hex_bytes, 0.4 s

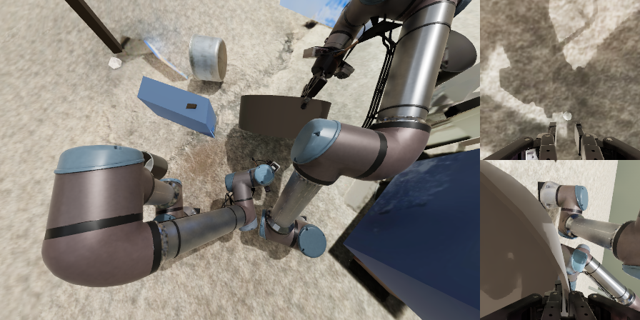R 212 441 324, -46 47 -76, -1 -85 -52, 6. L 110 806 90, 13 99 4, -28 0 96, 26. Camera 837, -4 97 26, 100 4 0

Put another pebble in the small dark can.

800800800800800800FFF81D80A826800800800B3B
